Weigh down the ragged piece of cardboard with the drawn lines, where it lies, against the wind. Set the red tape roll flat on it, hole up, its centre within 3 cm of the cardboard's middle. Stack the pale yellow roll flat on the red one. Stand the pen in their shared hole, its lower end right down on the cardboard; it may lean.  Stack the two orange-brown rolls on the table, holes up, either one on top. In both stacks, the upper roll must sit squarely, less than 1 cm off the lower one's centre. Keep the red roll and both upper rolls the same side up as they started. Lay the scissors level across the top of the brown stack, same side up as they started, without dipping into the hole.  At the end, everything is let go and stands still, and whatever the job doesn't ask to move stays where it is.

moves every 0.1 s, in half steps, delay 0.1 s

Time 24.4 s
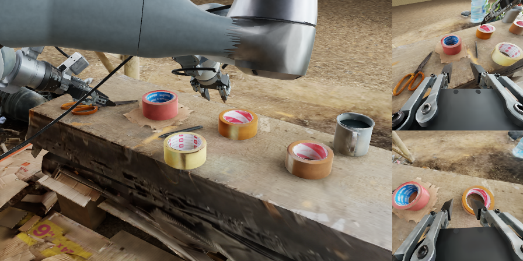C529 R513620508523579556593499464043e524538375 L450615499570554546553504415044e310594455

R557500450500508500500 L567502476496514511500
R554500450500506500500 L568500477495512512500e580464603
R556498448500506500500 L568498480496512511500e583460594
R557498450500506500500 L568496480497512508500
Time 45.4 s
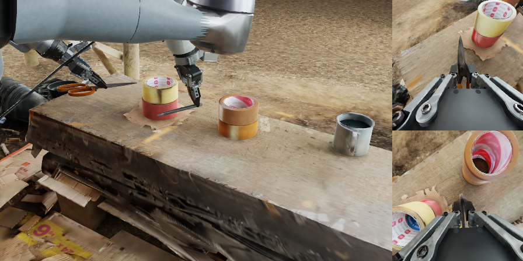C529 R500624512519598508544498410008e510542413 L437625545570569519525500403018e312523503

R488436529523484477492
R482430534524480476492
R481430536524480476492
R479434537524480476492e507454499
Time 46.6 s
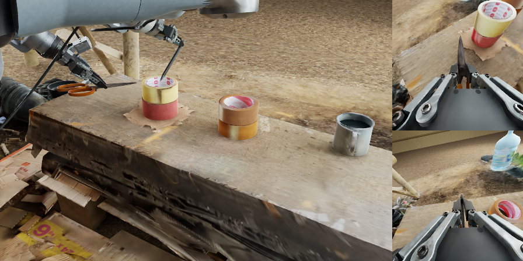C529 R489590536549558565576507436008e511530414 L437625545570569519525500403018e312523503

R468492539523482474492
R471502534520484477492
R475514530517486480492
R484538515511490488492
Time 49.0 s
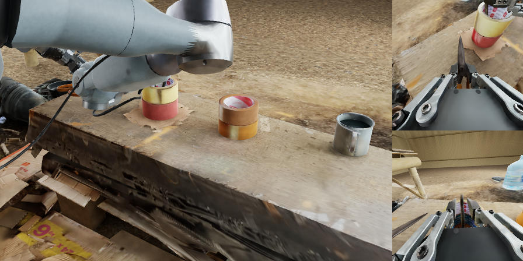C529 R477613541547531583587501450030e503552417 L437625545570569519525500403018e312523503

R504502499
hold
hold
hold
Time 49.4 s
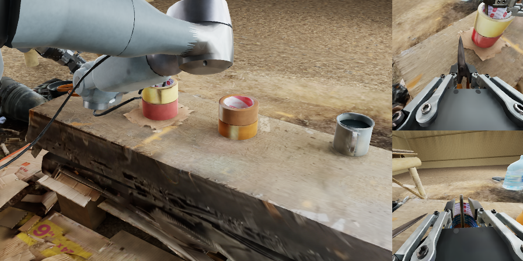C529 R477613541547531583587501450033e503552417 L437625545570569519525500403018e312523503

hold
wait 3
R500478497 L501492499
R500456494 L503484497
R499436487500500500540 L504474499
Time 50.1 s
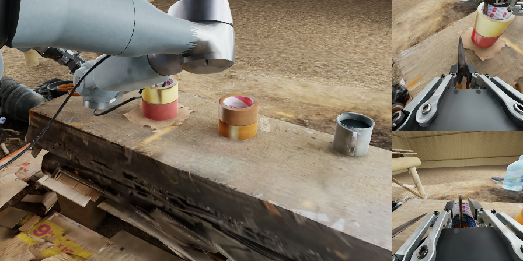C529 R478611540547531582587500450033e504551416 L437624545570569518525500403018e312523503

R497430476500500500540 L504470499
R496448480500498500540e520490477 L504478499
R496454471500498500538e522496467 L507478499
R500454457500500503527 L506476498
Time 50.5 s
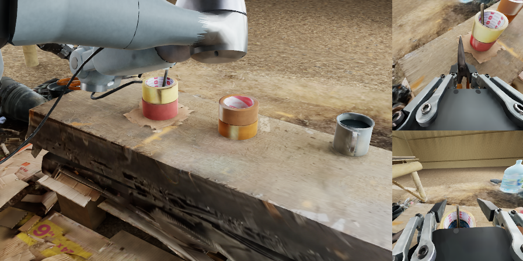C529 R478600536547531582587500450080e509546413 L438619544570569518525500403018e311521502

R498456462501500501515 L506474500
R501460456 L514472495
R509466444 L523468490499502501490
R510478460e521498457 L522476491
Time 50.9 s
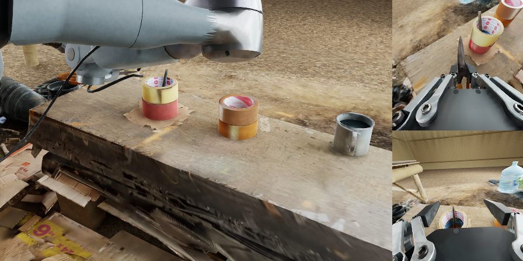C529 R480592527548531582586501450101e514544406 L440614543570569518525500403018e311520502

R509490462499496501500e519506452 L533474489e512504505
R520496450 L542474481500502500490e519504510
R535500440 L561462473501506499490
R526502442 L560466474
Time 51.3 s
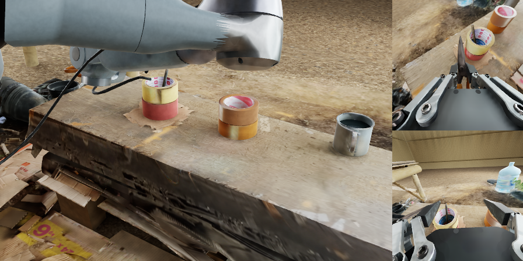C529 R485590518547532582587501450101e519543394 L447608541570569517524499403018e314520504

R529504439499498501500 L562466477501504499490
R529504439e518502415 L564470476501506499490
R531504441499498501500e513504412 L562480477500506500490
R531506441 L565484480
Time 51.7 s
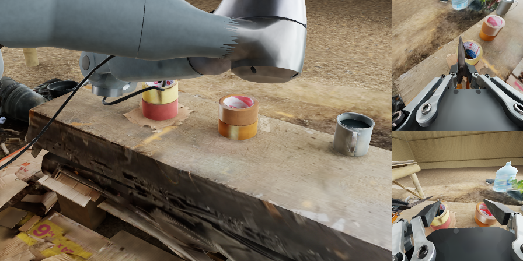C529 R492591506546532583587501451101e522541379 L459603535571569514520499402018e323518507

R532502440500498500500 L566492481500504500490
R531504441 L567498476
R532506440497498500500 L564504478500504500490
R531504441 L565502477501506499490
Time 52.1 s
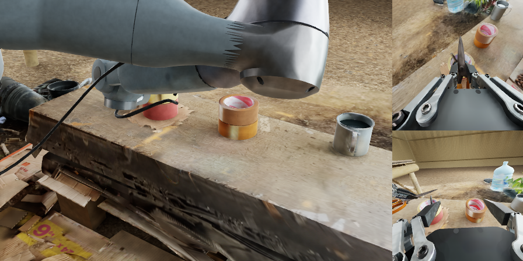C529 R499592494545532583588500452101e524538362 L473601530571569512517499401018e334518510

R533502441e490484410 L565502480
R532504442499498501500e484484410 L568502480500502500490
R535506440 L568502477500504500490
R533502441 L565502480501504501490
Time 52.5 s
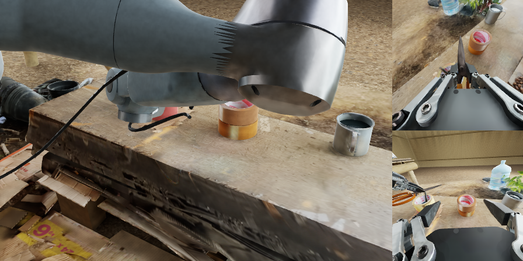C529 R506593482544534583588500453101e522534345 L487600524572569509513499401018e346519511

R533504441 L565504480500504500490
R533504441499498501500 L568504480500504500490
R532504442 L566508481500504500490
R532504445 L565510480
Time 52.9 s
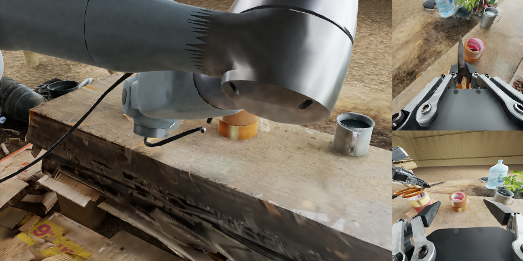C529 R513593470543534584589500454101e517528330 L500601519572569507510500400018e359520511

R524504455 L565518480500502500490
R522504462 L565522480500504500490
R513502481 L564526481
R506502495 L563524484501502499490
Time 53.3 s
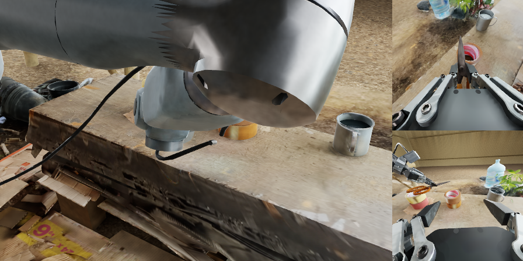C529 R518594462543534584589500454101e512524321 L513604513573569504506499400018e372523509

L564526481501504499490
L558524484
L536518495
L530516498500502500490
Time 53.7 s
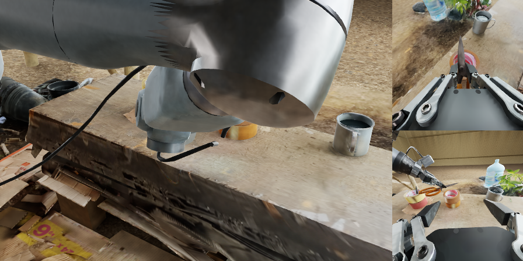C529 R518594462543534583589500454101e512523321 L525608508573568503504500400018e383526505

L530514498
L530514495
L523514496
L514510498
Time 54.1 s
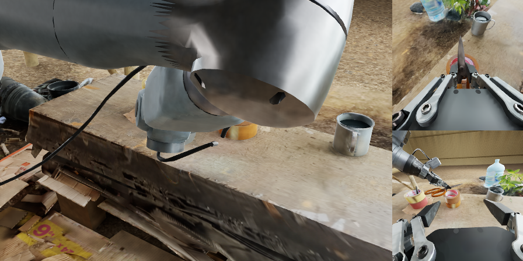C529 R518594462543534583589500454101e512523321 L531610506573568502503499400018e389528502

L513508499500502500490
L513508499
L513510499
L511510498
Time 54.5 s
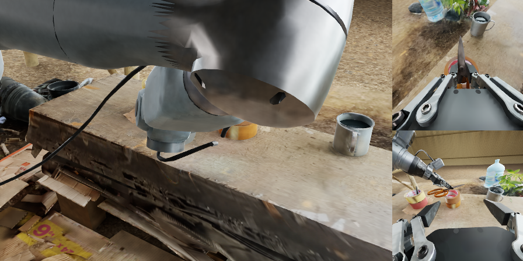C529 R518594462543534584589500454101e512523321 L534611505573568501502499400018e392529500

L513508497
L511508501
L506506500
L501504504
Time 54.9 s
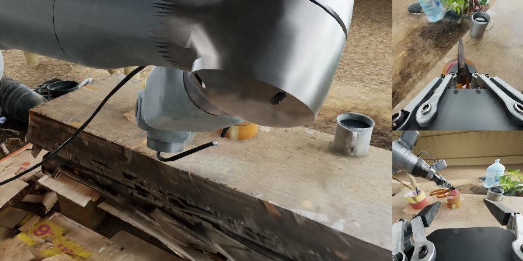C529 R518594462543534584589500454101e512523321 L535612505573568501502499400018e394530499

L500504503
L500504503
L500504503
hold
hold
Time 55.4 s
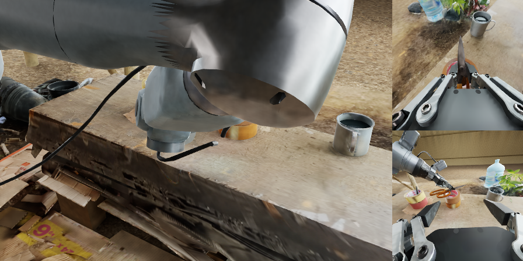C529 R518594462543534584589500454101e512523321 L535612505573568501502499400018e394530499

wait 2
L500510500
L500518500
L499518499
L500514500
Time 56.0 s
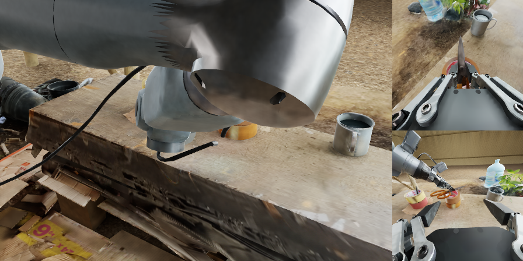C529 R518594462543534583589500454101e512523321 L535614505573568501502500400018e395531499

L500512500
L500516500
L499512499
L500512500e497520500
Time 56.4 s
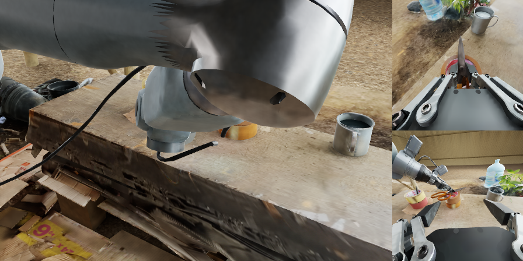C529 R518594462543534583589500454101e512523321 L536617505573568501502500400018e395533498

L500512500e496522498
L499510499499500501522
L499502501500500500522
L499502501500500500519
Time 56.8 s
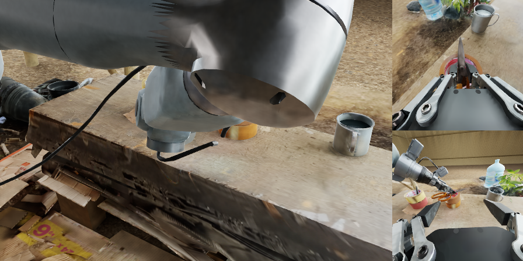C529 R518594462543534583589500454101e512523321 L536618505573568501502500400027e395536498

L497502500500500500506
L497502500
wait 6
L499482499
L496462498
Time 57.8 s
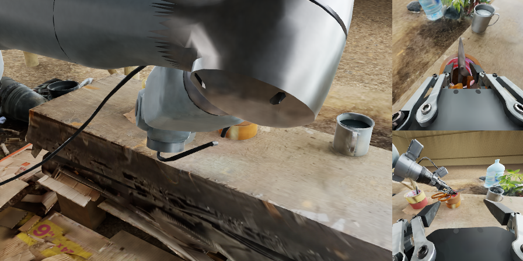C529 R518594462543534583589500454101e512523321 L535618505573568501502500400039e394535499

L489434499500500500540
L480424499500500500540
L470424497500502497540
L462430493500502497532
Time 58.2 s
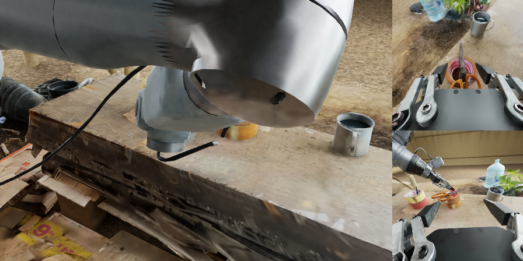C529 R518594462543534583589500454101e512523321 L532607505573569501502500400074e389529502

L461444492500502500521
L468450488500502500511
L484470490
L496486496
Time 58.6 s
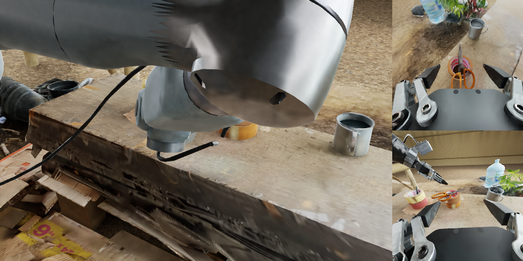C529 R518594462543534583589500454101e512523321 L525598505573568501502500400100e381524506

L500498497
hold
hold
hold
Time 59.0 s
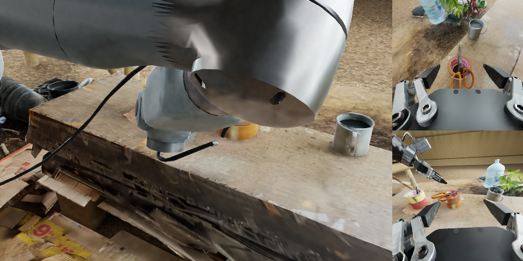C529 R518594462543534583589500454101e512523321 L524597504573568501501500400101e381523506

hold
hold
hold
hold
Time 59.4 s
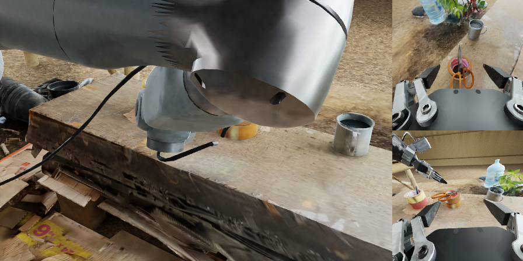C529 R518594462543534583589500454101e512523321 L524597505573568501501500400101e381523506

hold
hold
hold
hold
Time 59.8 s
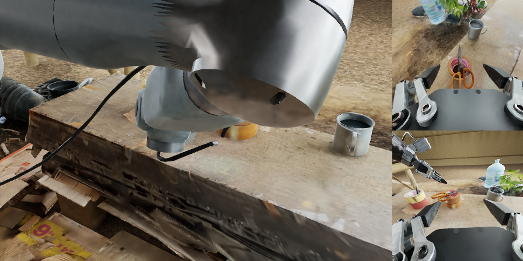C529 R518594462543534583589500454101e512523321 L524597505573568501501500400101e381523506

hold
hold
hold
hold
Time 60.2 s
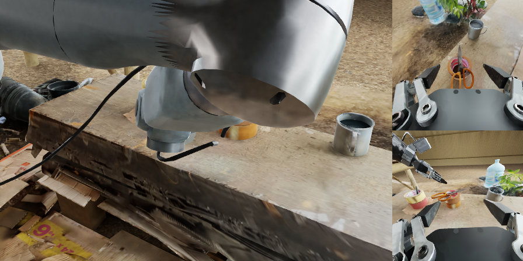C529 R518594462543534583589500454101e512523321 L524597505573568501501500400101e381523506

done
